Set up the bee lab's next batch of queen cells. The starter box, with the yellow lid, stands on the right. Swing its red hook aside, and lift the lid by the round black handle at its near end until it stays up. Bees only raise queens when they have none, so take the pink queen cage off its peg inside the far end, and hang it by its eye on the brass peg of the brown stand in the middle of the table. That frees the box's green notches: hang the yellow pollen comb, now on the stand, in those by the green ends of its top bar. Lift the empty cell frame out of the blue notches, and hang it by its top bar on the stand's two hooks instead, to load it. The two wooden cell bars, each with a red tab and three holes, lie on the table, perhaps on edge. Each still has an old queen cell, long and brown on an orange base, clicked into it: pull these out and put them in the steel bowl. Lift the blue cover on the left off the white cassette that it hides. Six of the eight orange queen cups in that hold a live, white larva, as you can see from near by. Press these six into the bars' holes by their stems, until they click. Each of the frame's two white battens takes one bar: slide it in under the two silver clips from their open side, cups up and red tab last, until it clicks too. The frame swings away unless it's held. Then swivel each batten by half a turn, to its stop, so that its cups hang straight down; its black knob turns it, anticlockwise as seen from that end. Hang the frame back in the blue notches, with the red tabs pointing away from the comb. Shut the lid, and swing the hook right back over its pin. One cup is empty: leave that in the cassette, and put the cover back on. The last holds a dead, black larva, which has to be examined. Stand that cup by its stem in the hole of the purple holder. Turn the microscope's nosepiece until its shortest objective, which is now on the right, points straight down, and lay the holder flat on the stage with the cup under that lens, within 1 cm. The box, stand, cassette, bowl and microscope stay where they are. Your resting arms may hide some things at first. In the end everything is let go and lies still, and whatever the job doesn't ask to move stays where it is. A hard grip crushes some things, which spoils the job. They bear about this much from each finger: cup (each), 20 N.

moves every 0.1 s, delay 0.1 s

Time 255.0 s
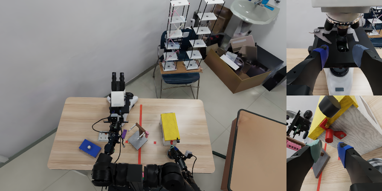C558 R544797337471518594568573507025e560745252 L448773392500508600600501500037e432764289

L503500500
hold
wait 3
L494508494493501501500
L488516489485503502500
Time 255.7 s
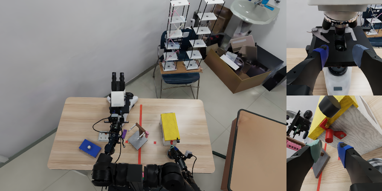C558 R544797337471518594568573507025e560745252 L449774392501510599600501499037e431763289

L483520486482504503500
L483518487482504503500
L484517488482503503500
L485515489483503503500
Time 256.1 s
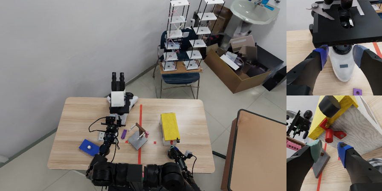C558 R544797337471518594568573507025e560745252 L444782387506536593600504492037e425761287

L485516489483503503490
L484516489483503503490
L485516490483504502495
L484517490483504502500
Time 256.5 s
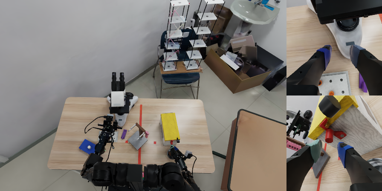C558 R544797337471518594568573507025e560745252 L439791381509559580599506485028e419758288

L482518489482503503500
L483519489482502503500
L483520488482503503500
L482521487482503503500
